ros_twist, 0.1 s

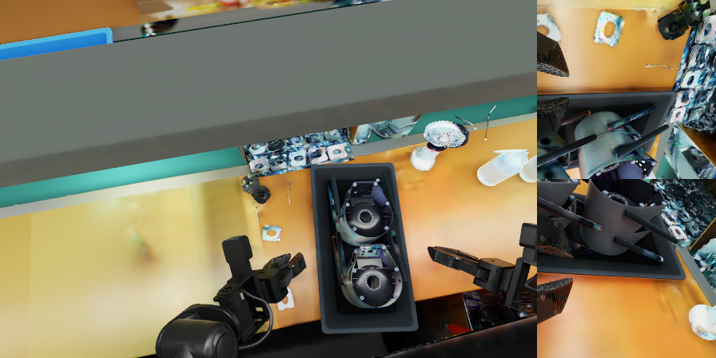R 229 -329 87, 55 45 -71, -6 -82 -56, 25. L 276 7 87, 41 -57 -71, -15 -81 56, 26. Camera 177 87 991, 32 -6 -95, -19 -98 0

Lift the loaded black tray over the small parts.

right_twist: {linear: {x: 0.020, y: 0.012, z: -0.054}, angular: {x: 0.20, y: 0.16, z: -0.04}}
right_gripper: {position: 0.025}
left_twist: {linear: {x: 0.020, y: -0.043, z: -0.062}, angular: {x: -0.07, y: 0.11, z: -0.07}}
left_gripper: {position: 0.025}
